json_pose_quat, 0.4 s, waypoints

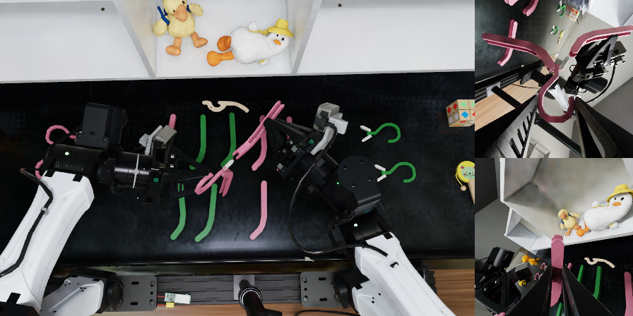R 295 -83 221, 75 65 -10, 40 -57 -72, 11. L 202 48 200, -9 -95 -29, 42 -30 86, 46. Camera 67 -9 891, 24 -2 -97, -2 -100 1
{"right": {"position": [0.295, -0.083, 0.221], "rotation": [0.462, -0.742, 0.034, -0.485], "gripper": 0.011}, "left": {"position": [0.202, 0.048, 0.200], "rotation": [0.573, 0.789, 0.147, -0.166], "gripper": 0.046}}

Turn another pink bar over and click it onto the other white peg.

{"right": {"position": [0.293, -0.085, 0.216], "rotation": [0.462, -0.744, 0.033, -0.482], "gripper": 0.000}, "left": {"gripper": 0.000}}
